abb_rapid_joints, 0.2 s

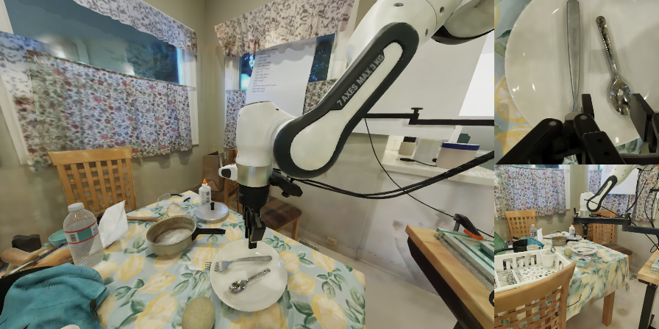R joints -3 37 12 -108 -13 144 -19, 622 95 128, 0 0 -100, -61 79 0, 36. Camera 497 429 434, 38 -89 -26, -91 -41 4
MoveAbsJ [-3.1,37.3,12.0,-107.8,-13.5,143.9,-18.6], vmax, fine, tool0;
g_MoveTo 35.6;

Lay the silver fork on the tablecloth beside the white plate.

MoveAbsJ [-2.9,43.7,11.2,-101.9,-14.5,144.4,-19.5], vmax, fine, tool0;
g_MoveTo 35.5;
